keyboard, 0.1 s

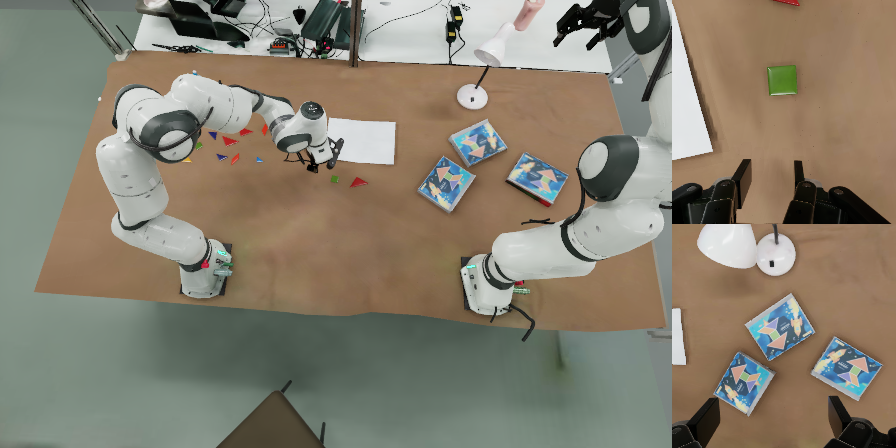R 642 655 721, -5 100 1, 100 5 -8, 87. L -80 1116 606, -1 100 0, -33 0 -94, 39. Camera 1172, 0 95 31, 100 0 0

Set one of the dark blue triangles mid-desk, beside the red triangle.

L> a27 w11 e1 x1
